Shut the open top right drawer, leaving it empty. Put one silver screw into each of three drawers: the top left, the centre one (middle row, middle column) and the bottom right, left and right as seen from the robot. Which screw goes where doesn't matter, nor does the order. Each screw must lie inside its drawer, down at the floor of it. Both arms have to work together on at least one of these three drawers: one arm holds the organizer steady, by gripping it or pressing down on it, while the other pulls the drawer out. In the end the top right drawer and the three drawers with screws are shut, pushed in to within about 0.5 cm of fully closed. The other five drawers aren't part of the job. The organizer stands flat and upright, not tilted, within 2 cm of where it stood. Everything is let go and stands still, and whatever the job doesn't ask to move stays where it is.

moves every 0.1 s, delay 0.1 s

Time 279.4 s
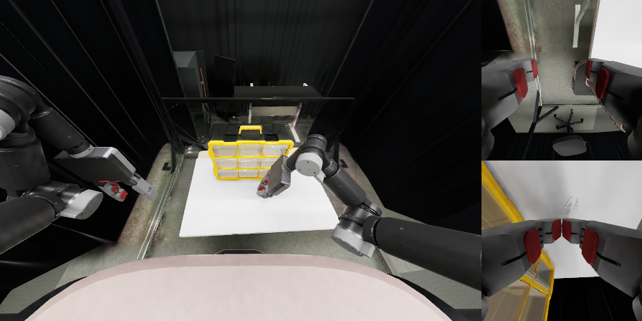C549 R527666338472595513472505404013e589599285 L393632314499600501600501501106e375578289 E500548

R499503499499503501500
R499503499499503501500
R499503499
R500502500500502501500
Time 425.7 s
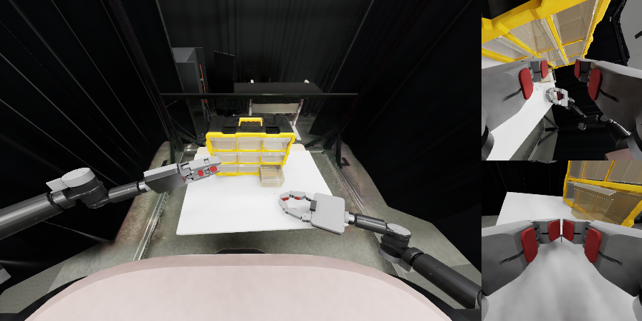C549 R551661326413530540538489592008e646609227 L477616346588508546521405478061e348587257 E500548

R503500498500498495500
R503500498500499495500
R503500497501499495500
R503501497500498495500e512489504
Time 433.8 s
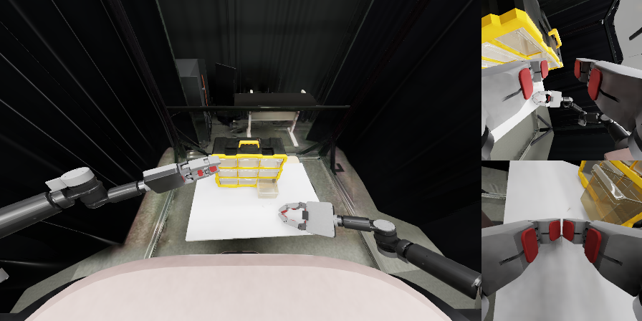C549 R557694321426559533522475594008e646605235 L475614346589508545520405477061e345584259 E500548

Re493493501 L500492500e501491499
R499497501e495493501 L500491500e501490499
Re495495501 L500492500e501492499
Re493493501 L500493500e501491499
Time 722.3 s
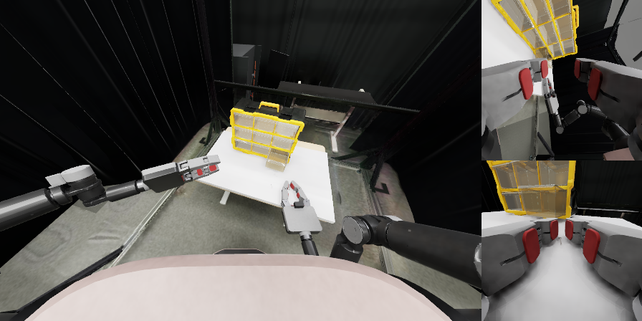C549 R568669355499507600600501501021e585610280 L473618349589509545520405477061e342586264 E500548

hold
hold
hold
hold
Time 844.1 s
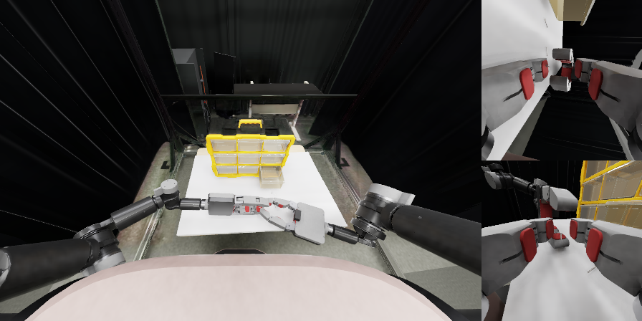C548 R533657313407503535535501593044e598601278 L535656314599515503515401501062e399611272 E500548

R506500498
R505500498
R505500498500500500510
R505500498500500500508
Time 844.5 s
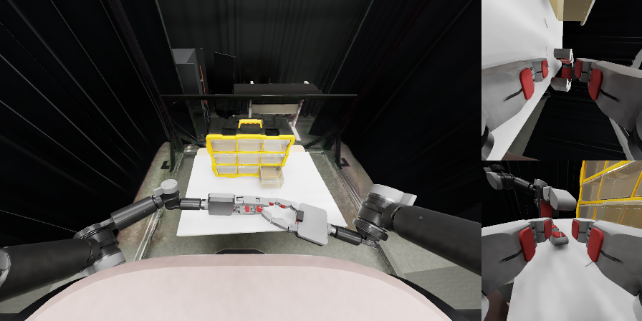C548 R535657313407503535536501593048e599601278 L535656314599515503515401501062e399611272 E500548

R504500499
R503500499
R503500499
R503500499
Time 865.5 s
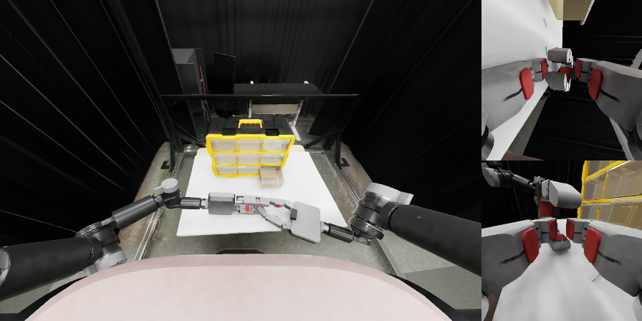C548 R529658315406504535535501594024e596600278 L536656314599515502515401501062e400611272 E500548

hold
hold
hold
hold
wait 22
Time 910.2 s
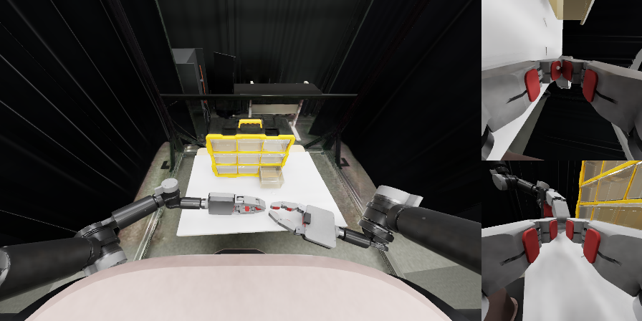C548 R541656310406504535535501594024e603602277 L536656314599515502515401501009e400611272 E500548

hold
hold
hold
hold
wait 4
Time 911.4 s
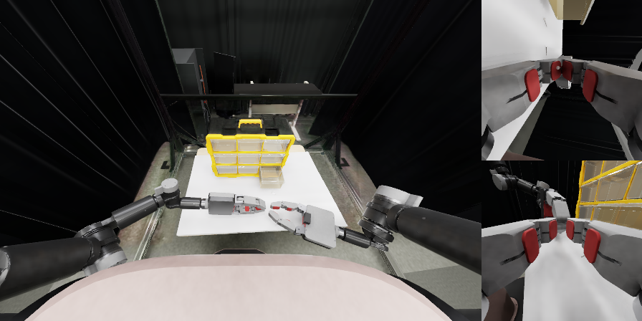C548 R541656310406504535535501594024e603602277 L536656314599515502515401501009e400611272 E500548

hold
hold
hold
hold
hold
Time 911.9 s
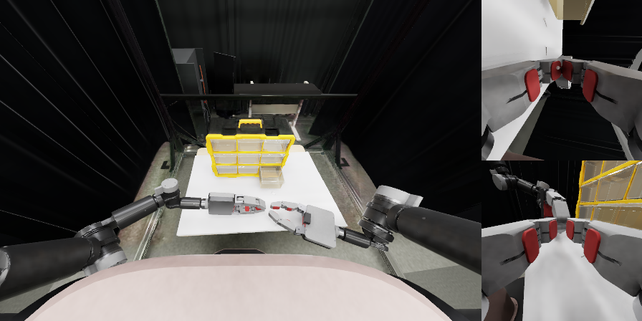C548 R541656310406504535535501594024e603602277 L536656314599515502515401501009e400611272 E500548

hold
hold
hold
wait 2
L500495500
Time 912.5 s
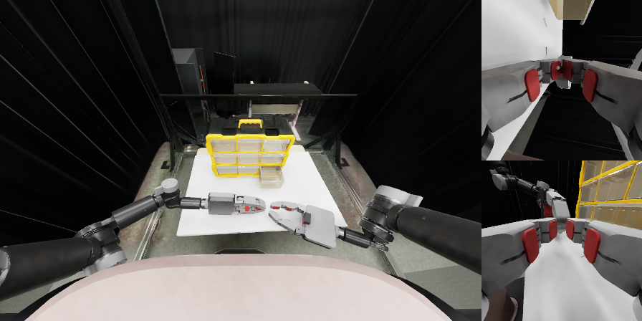C548 R541656310406504535535501594024e603602277 L536656314599515502515401501009e399611272 E500548

L500489500
L499487500
L499488499
L500493499
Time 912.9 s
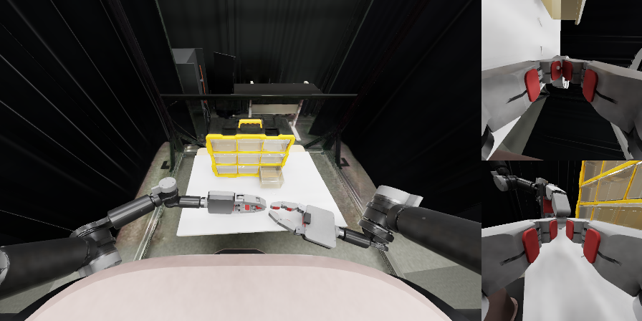C548 R541656310406504535535501594024e603602277 L536652314599515502515401501009e397610273 E500548

hold
hold
hold
hold
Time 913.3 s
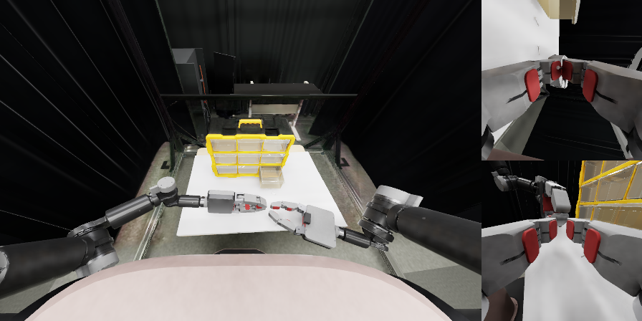C548 R541656310406504535535501594023e604602277 L536651313599515502515401501009e395610273 E500548

hold
hold
hold
hold
hold
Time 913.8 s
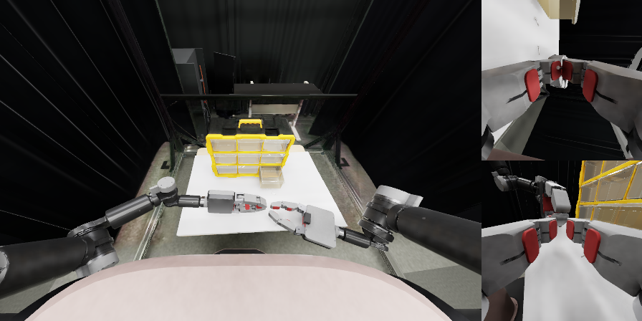C548 R541656310406504535535501594024e604602277 L536651313599515502515401501009e396610273 E500548

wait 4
B501495500
B501490500
B501485500
B501482500
B501481500
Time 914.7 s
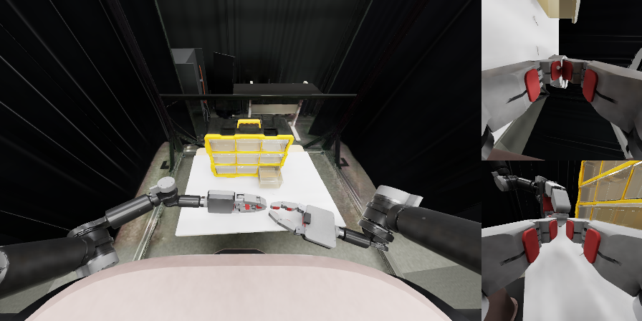C549 R535656311406504534535501594024e598601279 L529650315599515502515401501009e389609273 E500548

B501481500
B501481500
B501482500
B501482500
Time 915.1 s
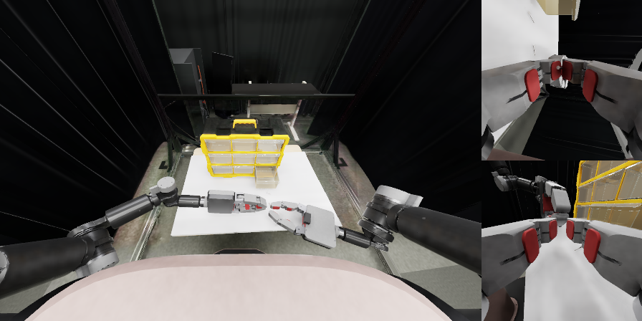C549 R537658313406504534534501594024e599604281 L531653316599515502515401501009e391612275 E500548

B501482500
B501481500
B501481500
B501481500
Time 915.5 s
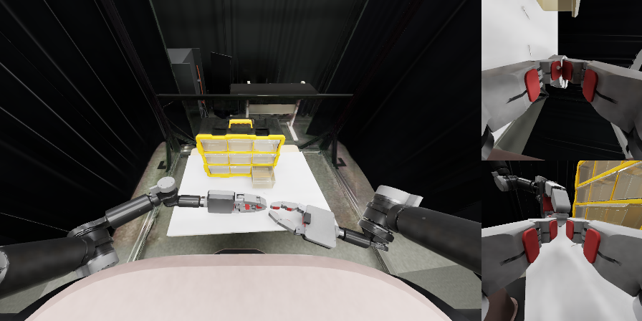C549 R538657309406504534534501594024e601603277 L533651313599515503515401501009e393611271 E500548

B501481500
B501481500
B501481500
B501481500
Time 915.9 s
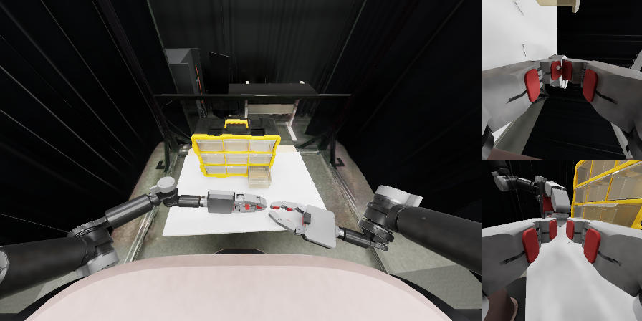C549 R536657310406504535535501594024e599602277 L531651314599515502515401501009e391610273 E500548

B501481500
B501481500
B501481500
B502481500
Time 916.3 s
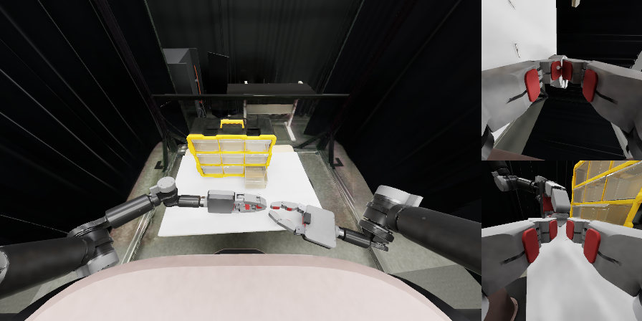C549 R538655310407504535536501593024e600601277 L532650314599515501515401501009e392609274 E500548

B502482500
B502482500
B501482500
B501481500
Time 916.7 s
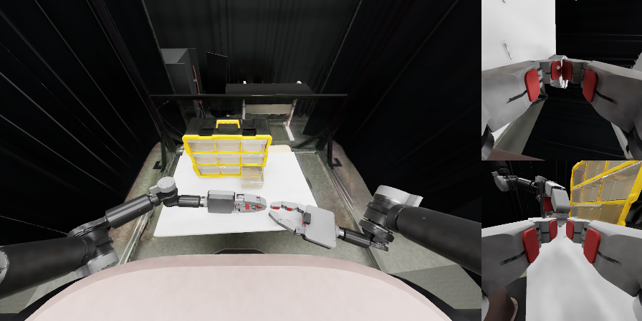C548 R538656311406504535535501594024e600602279 L532650315599515502515401501009e392610274 E500548

B501481500
B501481500
B501481500
B501481500
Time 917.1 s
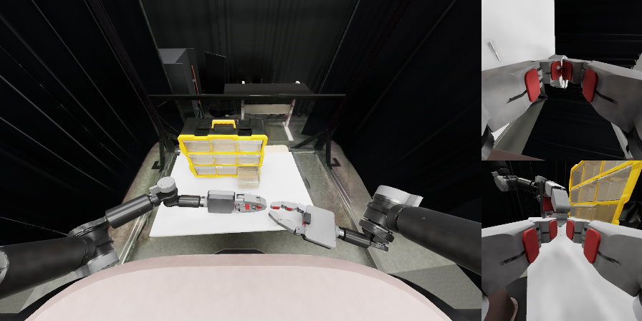C549 R535657311407504535535501593024e598603278 L530652314599515501515401501009e390611274 E500548

B501481500
B501481500
B501481500
B501481500
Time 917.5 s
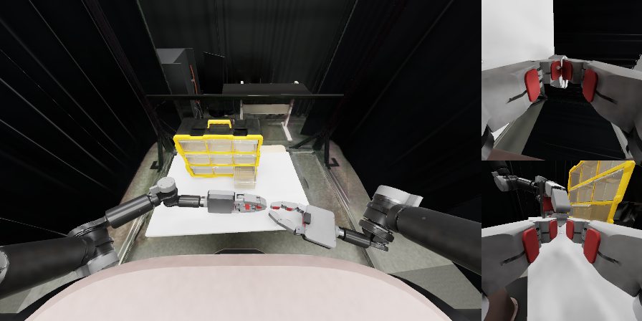C549 R535656311406504535535501594024e598602278 L530651314599515502515401501009e389610273 E500548

B501482500
B501482500
B501482500
B501481500
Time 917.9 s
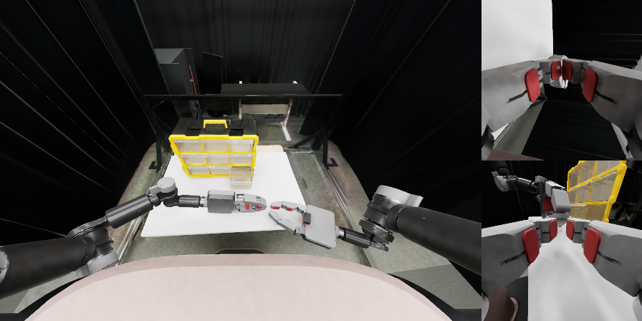C548 R536657307406504535535501594024e599603275 L531652311599515502515401501009e391611270 E500548

B501481500
B501481500
B501481500
B501481500
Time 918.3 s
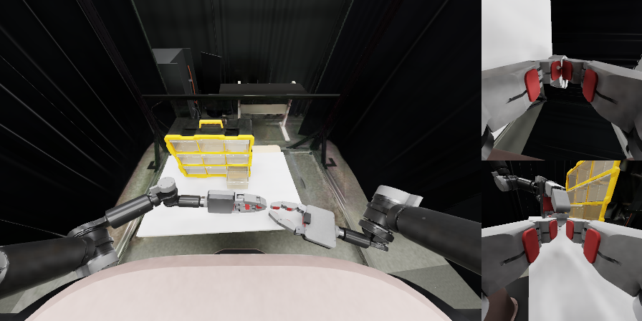C548 R537655312407504536536501593024e599601278 L532650315599515501515401501009e391609276 E500548

B501481500
B501481500
B502481500
B502481500
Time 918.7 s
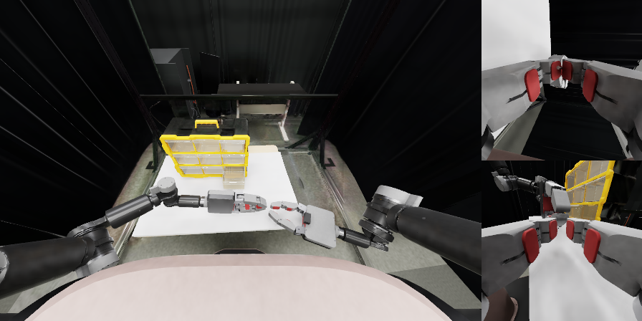C548 R542656313406504535535501594024e605601280 L537650316599515502515401501009e397609275 E500548

B501486500
B501491500
hold
hold
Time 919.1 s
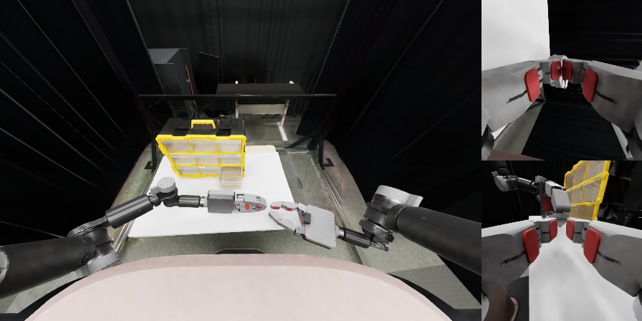C549 R537657310406504535535501594024e600603277 L532651314599515502515401501009e392611273 E500548

hold
hold
hold
hold
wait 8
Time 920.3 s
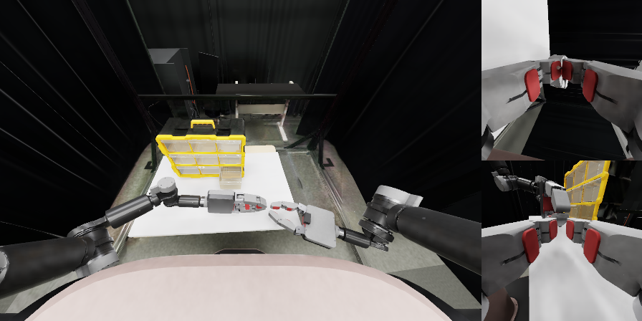C549 R537657310406504535535501594024e600603277 L532651314599515502515401501009e392611273 E500548

hold
hold
hold
hold
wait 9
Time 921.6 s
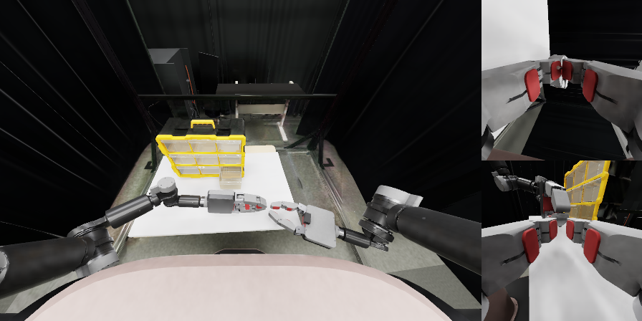C549 R537657310406504535535501594024e600603277 L532651314599515502515401501009e392611273 E500548

hold
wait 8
L500499500
L499497500
L498496500500499501500
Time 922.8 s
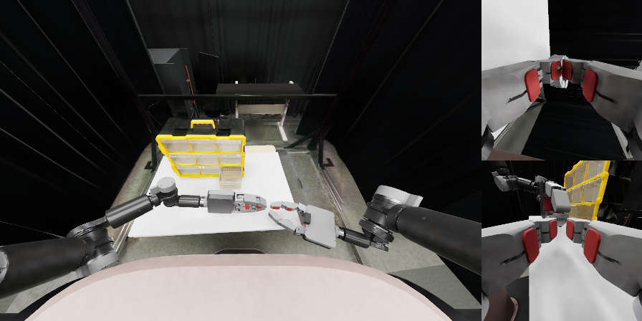C549 R537657310406504535535501594024e600603277 L532651314599515502515401501009e391610273 E500548

L498495500
L497494499
L496492501500499501500
L496491502
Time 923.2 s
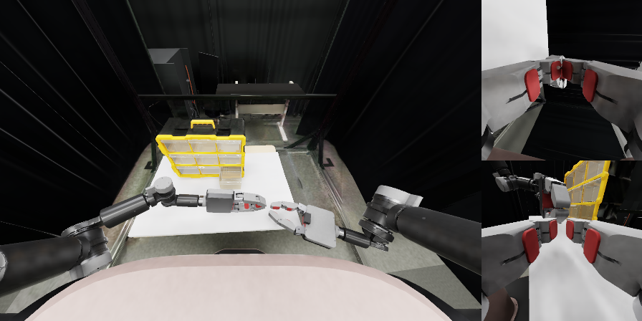C549 R537657310406504535535501594024e600603277 L531649314599516503516401501009e388609273 E500548

L495491501500499502500
L494490503
L492491502500499502500e488498497
L491491505e488499496
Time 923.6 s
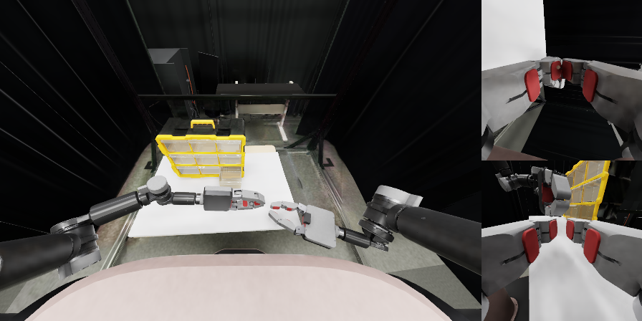C549 R537657310406504535535501594024e600603277 L529644315598518505518402502009e382606275 E500548

L494494503
L493495504500499501500
L491493506500498502500
L491494506e490497498
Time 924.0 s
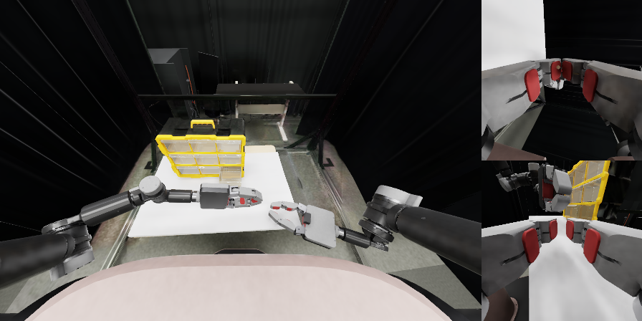C549 R537657310406504535535501594024e600603277 L525641317598519507519402503009e378605275 E500548

L490495505500499502500e493501495
L489495508
L489495508501499501500
L489495509500498502500
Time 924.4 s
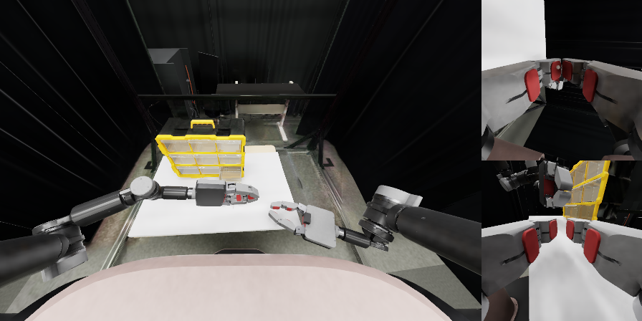C549 R537657310406504535535501594024e600603277 L521639320597522508521402503009e375603274 E500548

L493496505
L493498505e497504494
L491497508500499501500e498506492
L489496510
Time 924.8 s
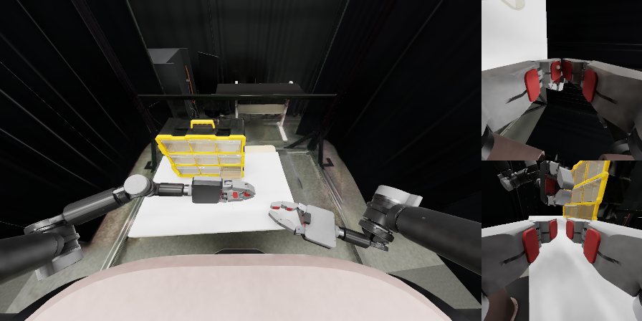C549 R537657310406504535535501594024e600603277 L518637322597524510523403504009e372601274 E500548

L489497509500498501500
L489497510500498502500
L492498506
L492498508e500504495
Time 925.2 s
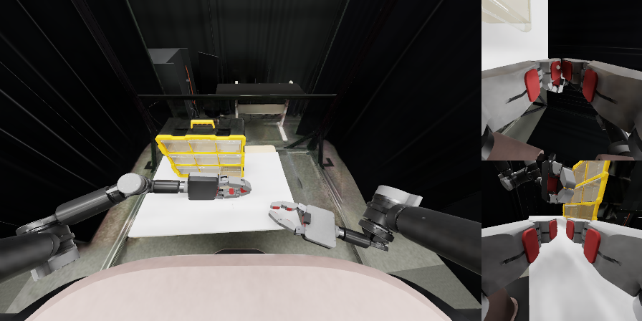C549 R537657310406504535535501594024e600603277 L513636326596525512525403505009e370600274 E500548

L491499509500499501500e500505495
L491498511500498501500
L491498509500498501500
L490498510
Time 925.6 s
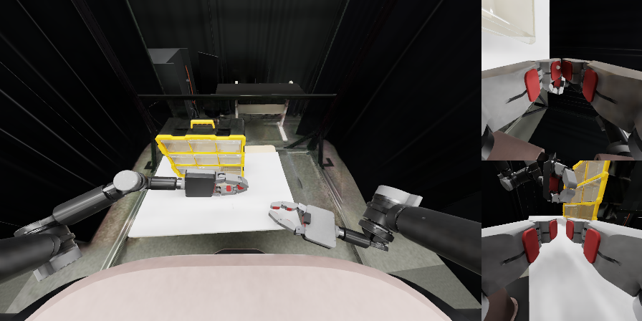C549 R537657310406504535535501594024e600603277 L510635330595527514526404505009e369601273 E500548

L492499507500499501500
L493499509
L492500510500499502500
L491500512
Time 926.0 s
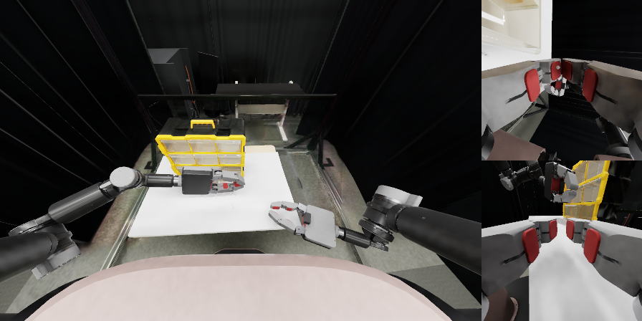C549 R537657310406504535535501594024e600603277 L506635334595528515528404506009e368599273 E500548

L491500511500499501500e501500500
L491499512500498501500
L494499509
L495500508
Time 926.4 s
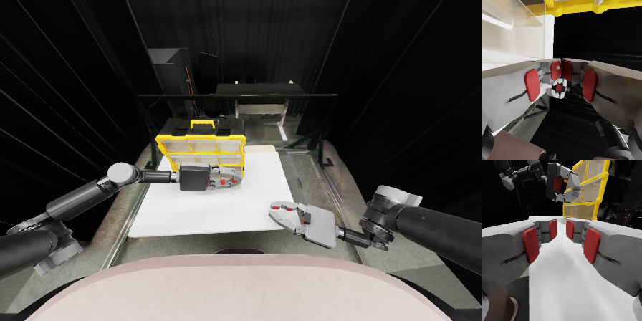C549 R537657310406504535535501594024e600603277 L502635338594530517529405507009e368598274 E500548

L494501509500499501500
L495500509
L496500508500499501500
L496500507
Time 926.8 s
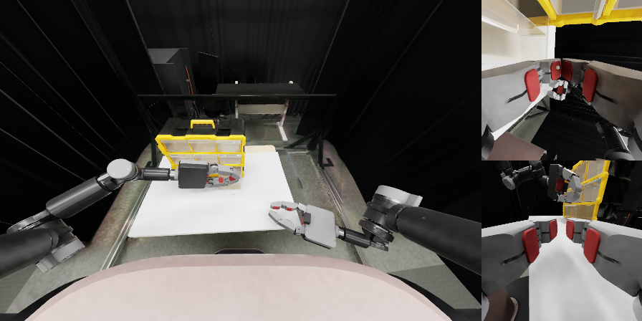C549 R537657310406504535535501594024e600603277 L500635342593531518530405507009e368597275 E500548

L496501506500499501500
L496501506
L498500504
L498500505
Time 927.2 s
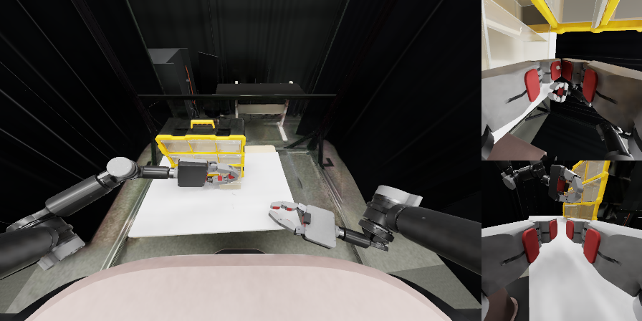C549 R537657310406504535535501594024e600603277 L498636344593532519531405507009e368596276 E500548

L498500505500500501500
L498500504
L499500504
L499501503500499500500
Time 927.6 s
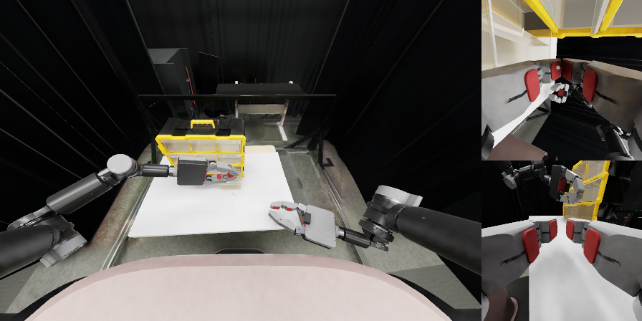C549 R537657310406504535535501594024e600603277 L498636346592533519532406507009e369596276 E500548

L499500503
L499501502
L499501503
L499500503
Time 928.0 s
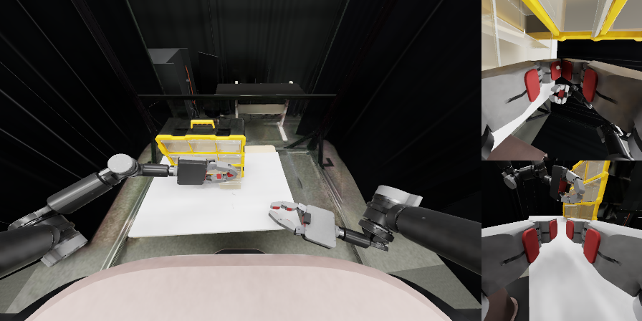C549 R537657310406504535535501594024e600603277 L497636347592533520532406508009e369596276 E500548

L499500502500500501500
L499500502
L500500502
hold
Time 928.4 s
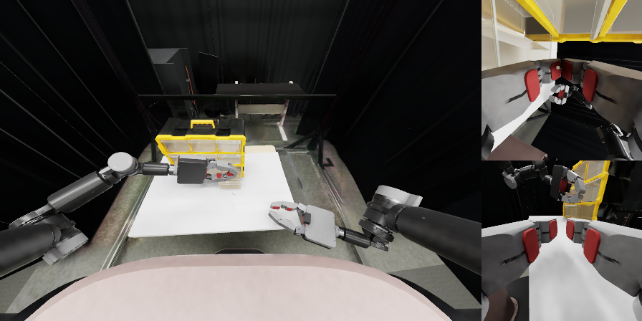C549 R537657310406504535535501594024e600603277 L497636348592534520533406508009e369595277 E500548

L499500501
L499500502
L499500503500499500500
L500500502
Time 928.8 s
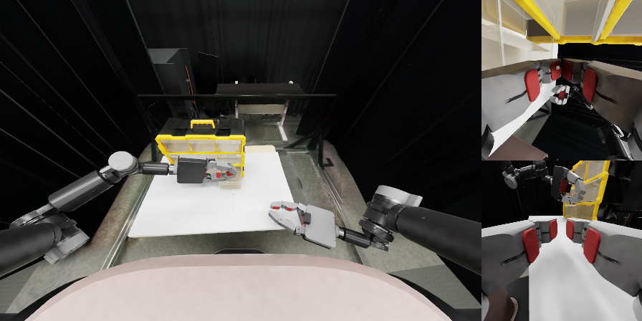C549 R537657310406504535535501594024e600603277 L497636349592534520533406508009e369595277 E500548

L499501501
L499501501
L500500501
hold
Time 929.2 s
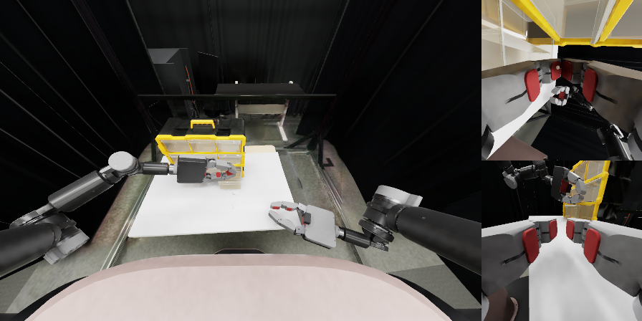C549 R537657310406504535535501594024e600603277 L496636350592534521533406508009e369595277 E500548

hold
hold
hold
hold
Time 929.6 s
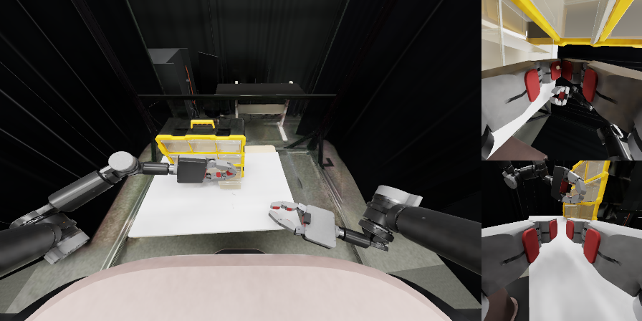C549 R537657310406504535535501594024e600603277 L496636350592534521533406508009e369595277 E500548

hold
hold
hold
hold
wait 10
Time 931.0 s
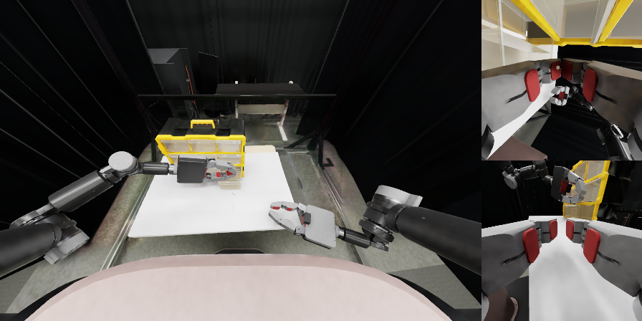C549 R537657310406504535535501594025e600603277 L497636350592534521533406508009e369595277 E500548

hold
hold
hold
hold
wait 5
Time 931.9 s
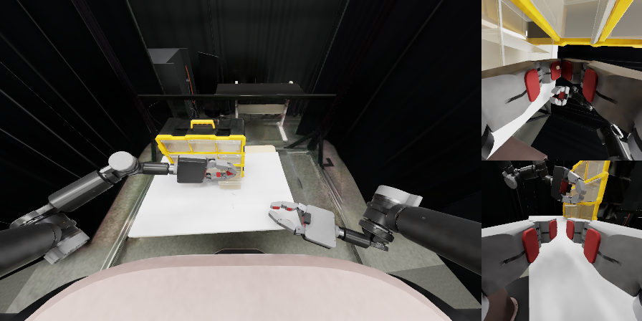C549 R537657310406504535535501594024e600603277 L497636350592534521533406508009e369595277 E500548

hold
hold
hold
hold
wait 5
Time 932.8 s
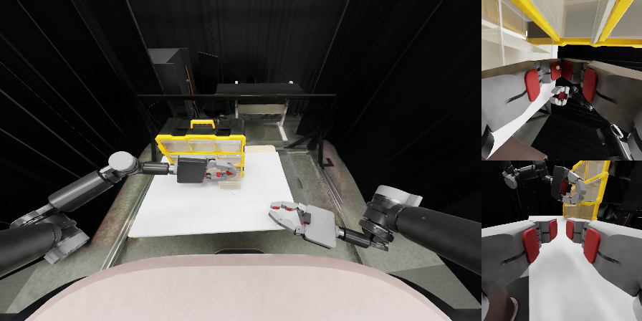C549 R537657310406504535535501594024e600603277 L497636350592534521533406508009e369595277 E500548

hold
hold
hold
hold
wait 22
